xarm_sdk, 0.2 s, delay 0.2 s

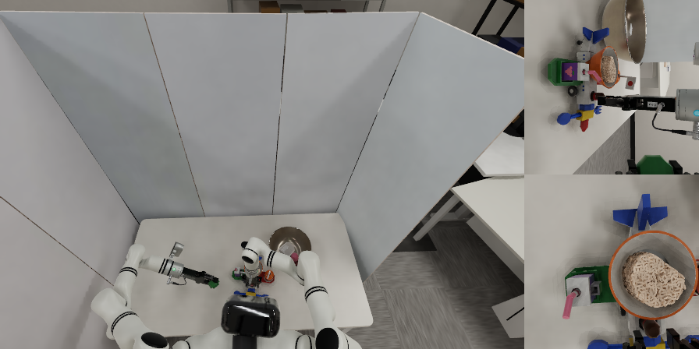R 316 -18 85, -2 2 -100, -16 -99 -2, 31. L 288 141 213, -17 -89 -42, -5 -42 91, 39. Camera -84 -34 1295, 66 -4 -75, -4 -100 1
right.set_servo_cartesian([315.6, -18.4, 85.2, -179.1, 1.4, -9.0])
right.set_gripper_position(442)
left.set_servo_cartesian([287.6, 141.5, 213.4, 115.1, 1.8, -10.2])
left.set_gripper_position(561)

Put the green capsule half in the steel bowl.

right.set_servo_cartesian([315.8, -24.3, 128.4, -175.5, -1.7, -4.2])
right.set_gripper_position(782)
left.set_gripper_position(317)
